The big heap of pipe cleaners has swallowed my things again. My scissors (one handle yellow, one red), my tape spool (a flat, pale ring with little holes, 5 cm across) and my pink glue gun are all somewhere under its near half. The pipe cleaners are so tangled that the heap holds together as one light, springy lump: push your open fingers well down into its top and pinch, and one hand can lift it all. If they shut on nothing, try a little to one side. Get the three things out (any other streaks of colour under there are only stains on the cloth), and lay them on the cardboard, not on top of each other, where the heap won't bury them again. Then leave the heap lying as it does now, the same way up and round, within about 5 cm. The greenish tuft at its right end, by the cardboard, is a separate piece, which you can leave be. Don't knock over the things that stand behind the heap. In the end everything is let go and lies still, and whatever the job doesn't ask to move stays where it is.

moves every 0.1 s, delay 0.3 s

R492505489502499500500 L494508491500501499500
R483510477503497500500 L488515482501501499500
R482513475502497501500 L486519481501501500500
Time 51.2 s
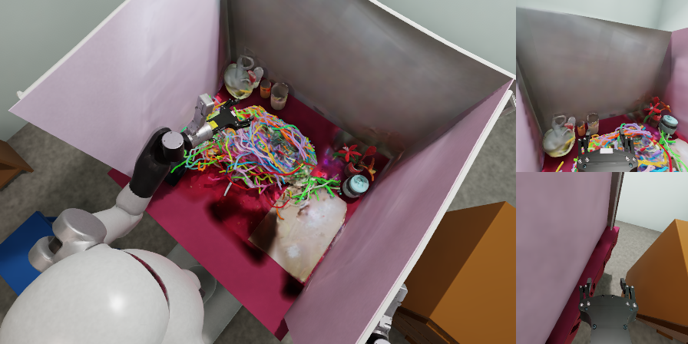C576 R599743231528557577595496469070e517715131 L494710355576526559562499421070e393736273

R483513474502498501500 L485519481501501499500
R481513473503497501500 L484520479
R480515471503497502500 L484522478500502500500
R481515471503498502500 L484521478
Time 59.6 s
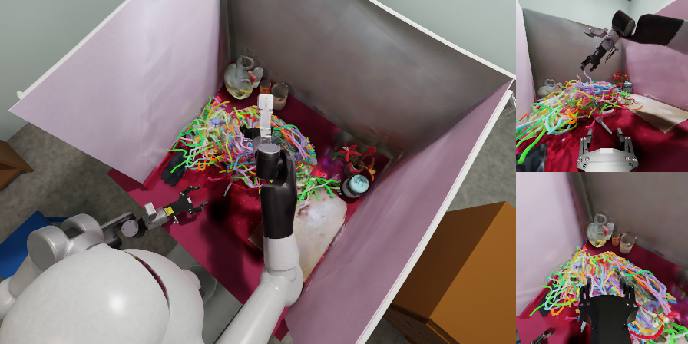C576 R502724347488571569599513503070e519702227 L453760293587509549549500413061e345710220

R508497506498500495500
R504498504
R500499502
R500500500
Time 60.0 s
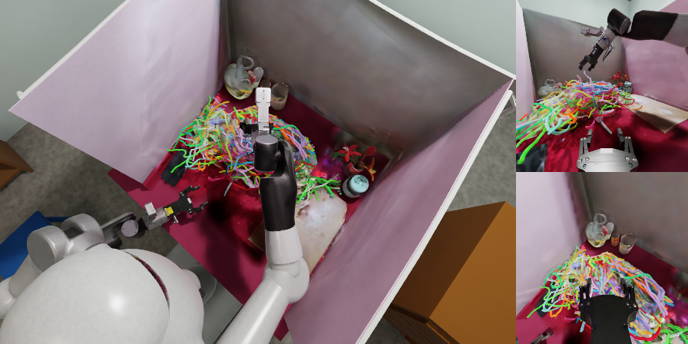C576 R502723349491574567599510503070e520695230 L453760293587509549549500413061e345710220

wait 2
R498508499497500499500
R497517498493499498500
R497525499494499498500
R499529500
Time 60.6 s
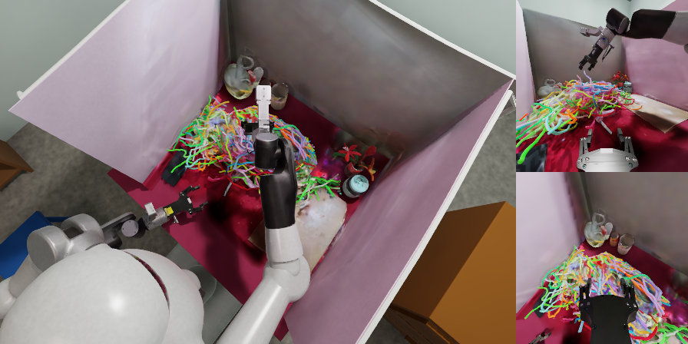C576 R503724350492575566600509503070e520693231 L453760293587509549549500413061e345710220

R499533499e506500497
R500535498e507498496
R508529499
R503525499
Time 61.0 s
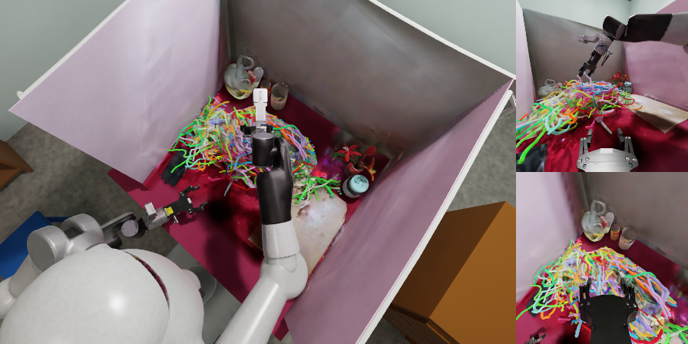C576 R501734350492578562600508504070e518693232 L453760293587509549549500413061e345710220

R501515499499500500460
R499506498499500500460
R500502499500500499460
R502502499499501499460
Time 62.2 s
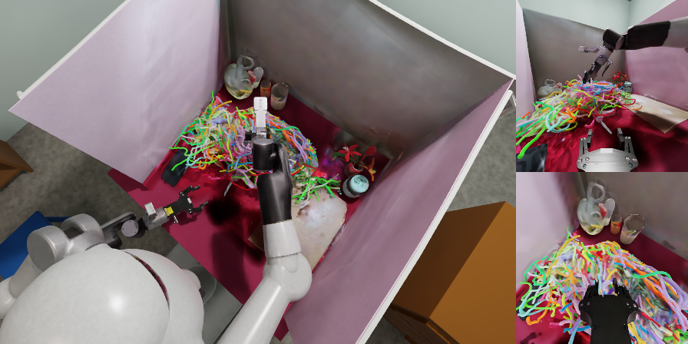C576 R502743349493580559600507503034e520692232 L453760293587509549549500413061e345710220

R499436504
R496436504
R495436504e499461506
R496441504e500457503
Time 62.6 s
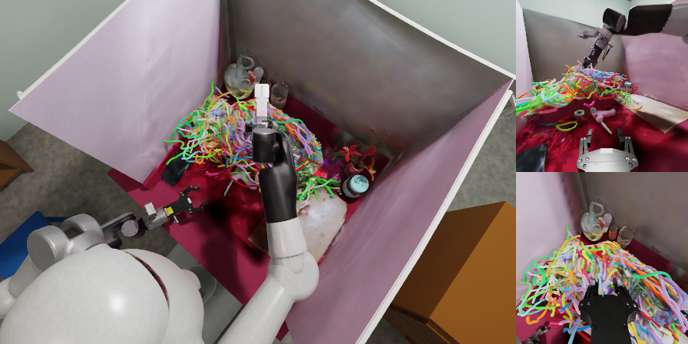C576 R503723348494580559600506502034e522683233 L453760293587509549549500413061e345710220

R501446504
R500468502
R497486502
R497497501
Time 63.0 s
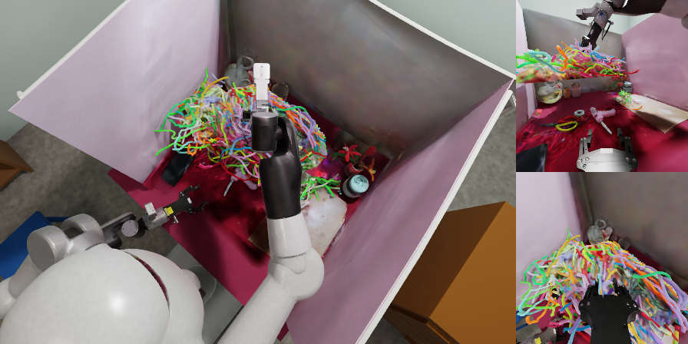C576 R502701349493580560600507502034e521670235 L453760293587509549549500413061e345710220

R496496501
R496496501
R496496501
R497497501
R498497501
R499498501
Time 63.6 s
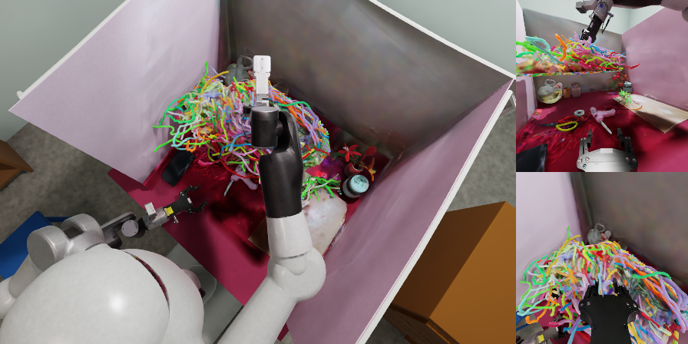C576 R502696349494579560600506502034e521665235 L453760293587509549549500413061e345710220

hold
hold
hold
R503490504501500501490 L504495508498499502500
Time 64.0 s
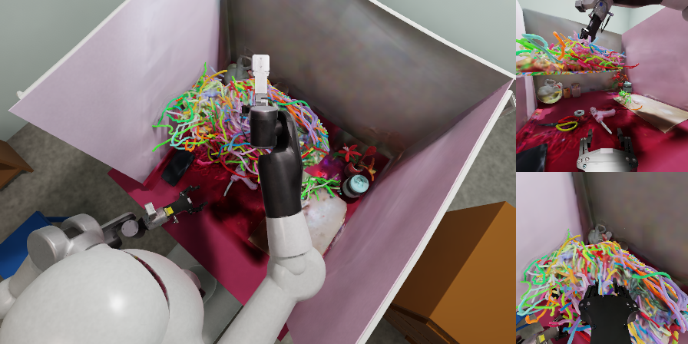C576 R502695349493579561600506503033e521665235 L453760293587509549549500413061e345710220

R506480507503500501490 L508489516496497504500
R510472509504501500490 L512484523496494505500
R510471509504501501490e494472499 L515484525495493505500
R511469509504501501490e494471498 L519487525495493506500
R516468507504502500490 L521491525494492507500
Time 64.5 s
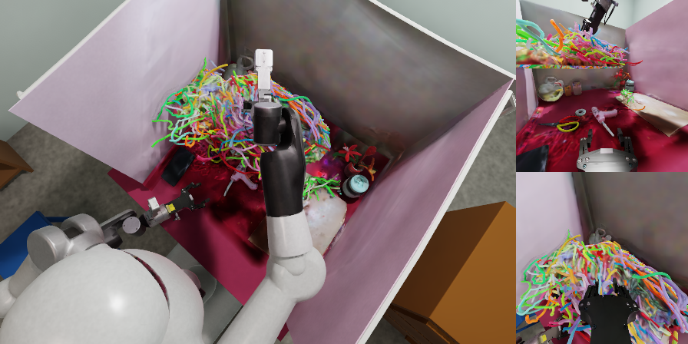C576 R503690352492577563600508503033e520661236 L455759297585516551551499414061e346711220

R514468506505502501490 L524495522493492507500
R511469505505501501490 L526498520493493507500
R513469503505502502490 L527502518494493506500
R513469503506502502490 L527505517494492506500
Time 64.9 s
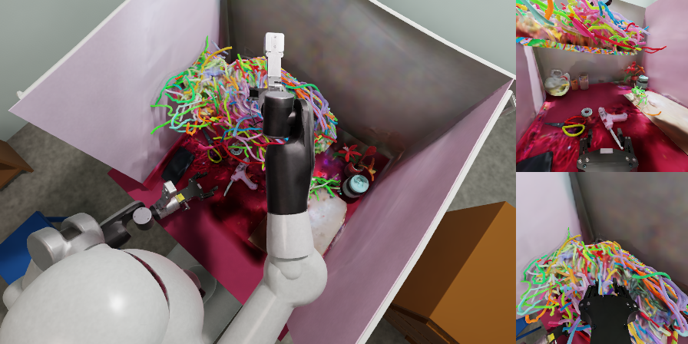C576 R507677355491573568599510502033e517652235 L462757307576531557561497421061e352718221

R513469501507501503490e503483491 L527509515493493507500e538527521
R515469499506502502490e505483490 L528508515493493507500e539525525
R521469497506503500490 L529508515493494507500
R510481498504501501469e505495494 L520502508496496503500e526512515
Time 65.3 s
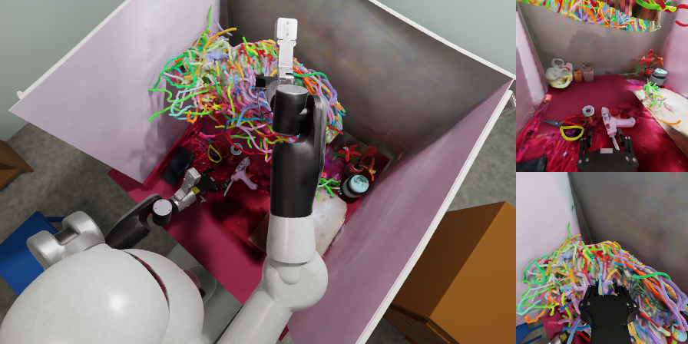C576 R511665357489567574599514502033e517647234 L471761314564547561570498428061e367729225

R504494499501500501469e503498497 L509497503e503504513
R505488499503500502469 L511505506497498504500
R506488499503501501490e505497495 L511505506497498503500e517506513
R510481496505502502490 L519502508496496502500
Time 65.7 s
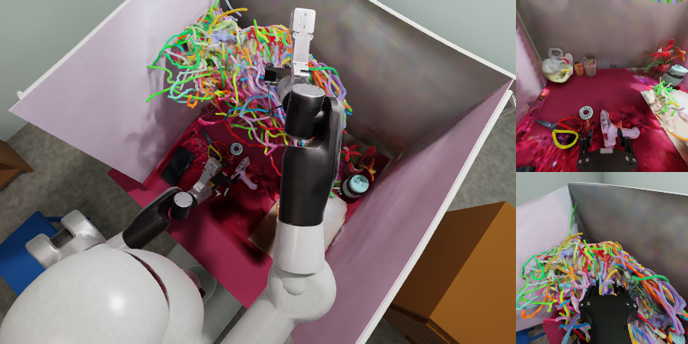C576 R516655356489561578599516501031e519643231 L479763318556556561575498434061e380736233

R507488497503501501490e507496493 L510505506497497504500e517505513
R506495498e503497497 L509497502e504502514
R507488497503501501490 L510505507498498504500
R512476494506501502490 L510505506498497504500
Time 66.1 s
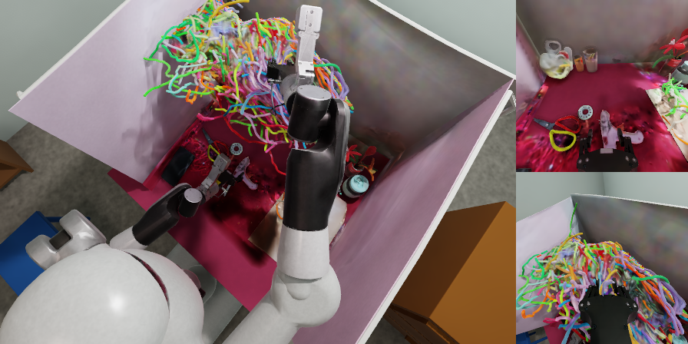C576 R518650355489557581598518501031e521642229 L483767321549563561578499437061e386738238

R516470492508502503490 L508498502
R510482495505501502490 Le493501514
R508485496504500502490 Le490501518
R508483496505501502490e505492490 L500499502
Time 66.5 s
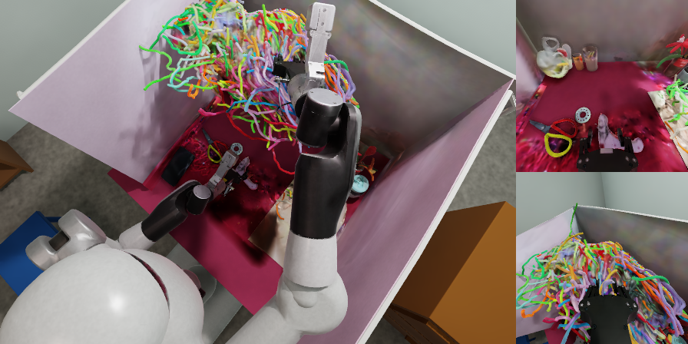C576 R521643354489552585598520501031e524641226 L487768322545566560580501440061e392739242

R511481495505502502490e506491489
R510490496
R506491497502501501490 Le491500516
R505491497 Le490499518
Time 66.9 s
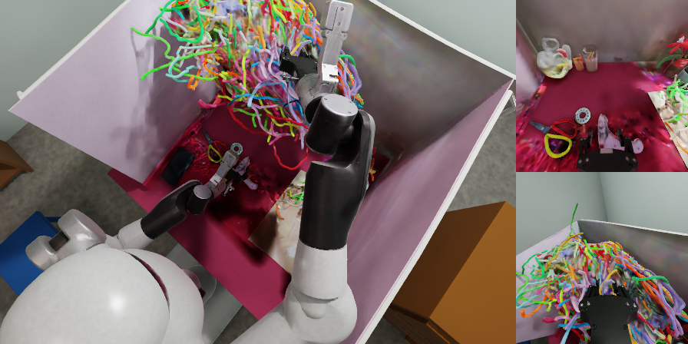C576 R524636352488545588597524501030e527639223 L487767322545565561580501440061e390739246

R506491497502500501490 L499499502
R505492498503500501490
R505493498
R504494498502501501490 Le493499513
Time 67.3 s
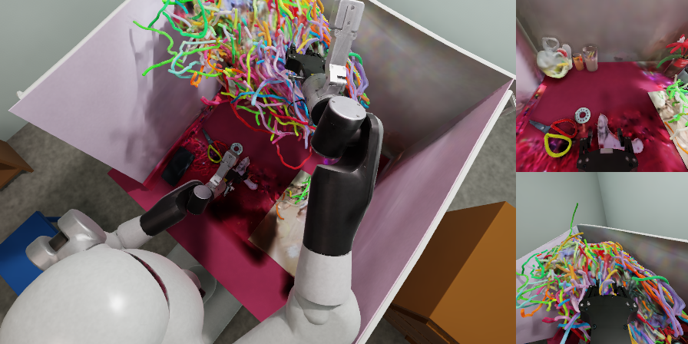C576 R526632351488543590597524501030e528638221 L487767322545566561580501440061e388739249

R504493498 Le492499515
R503494498e500494495
R502497499e500494496
R503499499
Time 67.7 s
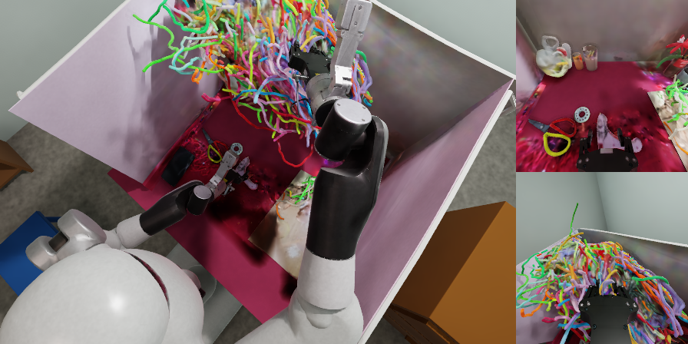C576 R528629350489540591597525501030e529637220 L487768322545566560580500440061e387739251

hold
hold
hold
hold
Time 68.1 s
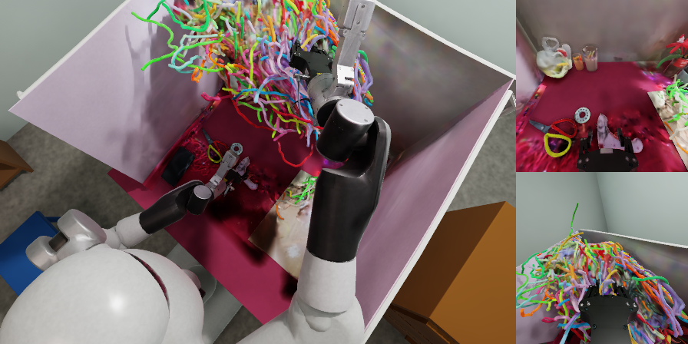C576 R528628350489540591597525501030e528636219 L487767322545566560580500440061e387739252

hold
hold
hold
L507503508500498500500
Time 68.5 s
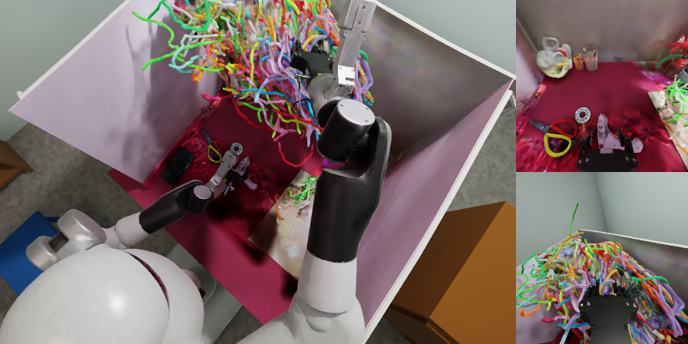C576 R528628350489540591597525501030e528636219 L487767322545566560580500440061e387739253

L513506517500496500500
L513512516500496499500
L510518513500497499500
L505519506e502499511
L503514501e497499510
L499507501500500501460
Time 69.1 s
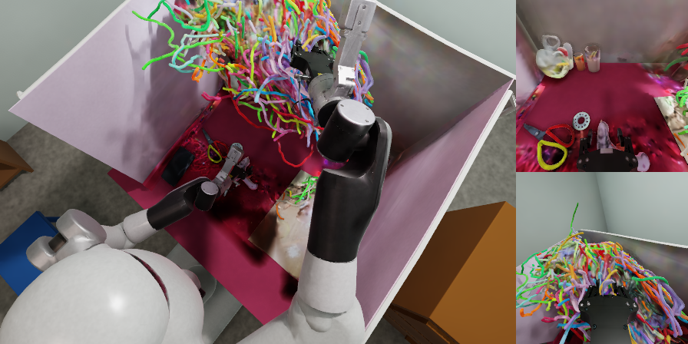C576 R528628350489540591597525501030e528636219 L491772328543565563583500444061e392739255

L499502500500500500460
L500500500500500500460
L500500499500500500461
L500500499500500500462
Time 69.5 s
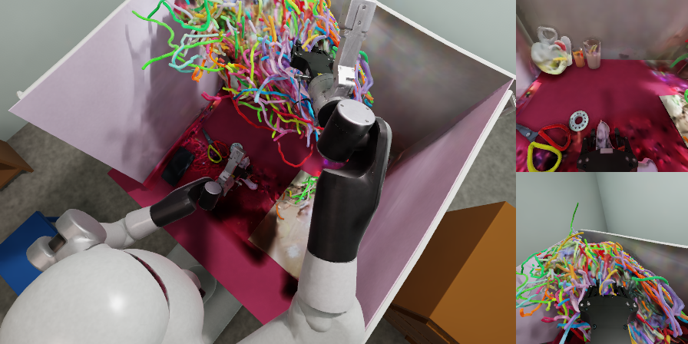C576 R528628350489540591597525501030e528636219 L492777329542566562583500444044e392739258

L500500499500500500462
L500492499
L500483499
L501473500500500499463
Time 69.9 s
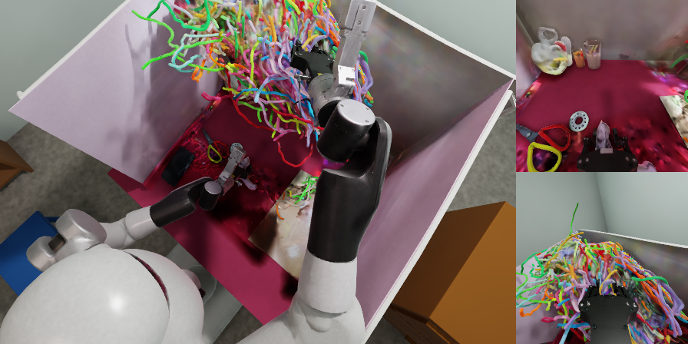C576 R528628350489540591597525501030e528636219 L492776329542566563583500444039e392739258

L502467501500500499464
L502477502500500499465
L502490502500499499465e501499506
Le499499506
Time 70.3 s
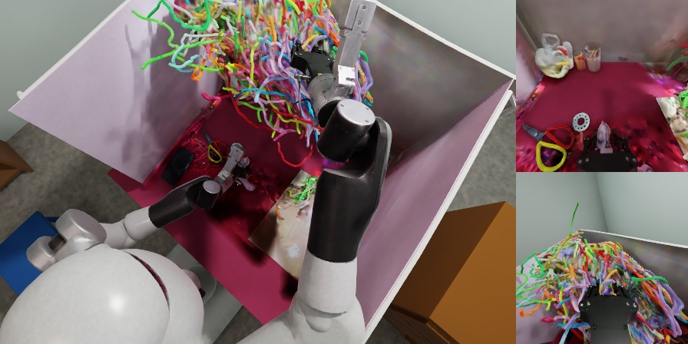C576 R528628350489540591597525501030e528636219 L491769328542566562583501444036e392739257

L501498502
hold
hold
L508495491501503499490
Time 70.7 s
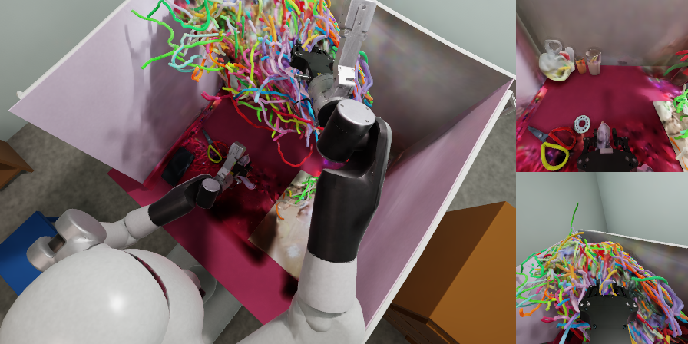C576 R528628350489540591597525501030e528636219 L491765328542566562583500444036e394739258

L515492481501506499490
L519490475501509499490
L521488473501509498490e500499507
L521488473501509498490
L520488473501509499490
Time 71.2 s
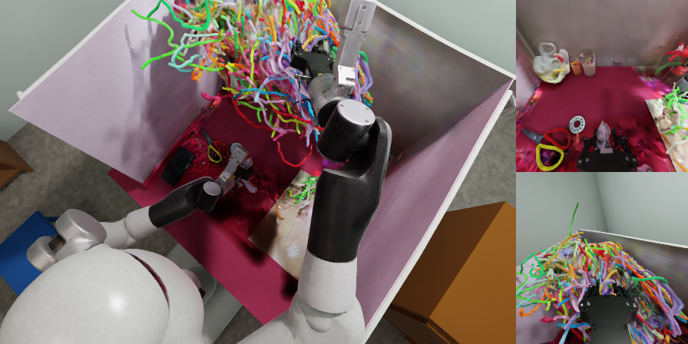C576 R528628350489540591597525501030e528636219 L495764324546565561580500440036e394739259

L521488472501509499490
L522487472501509498490
L522488472501509498490e506498511
L522488472501509499490e507498513
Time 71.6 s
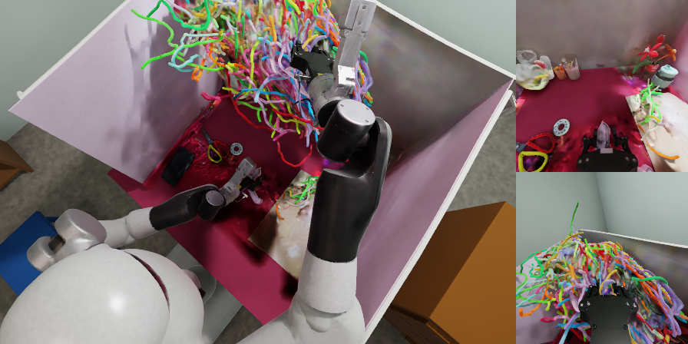C576 R528628350489540591597525501030e528636219 L504759312554564555571500430036e395739261

L521487474502509499490
L521487473501509498490
L521488471500509498490
L521488472501509499490
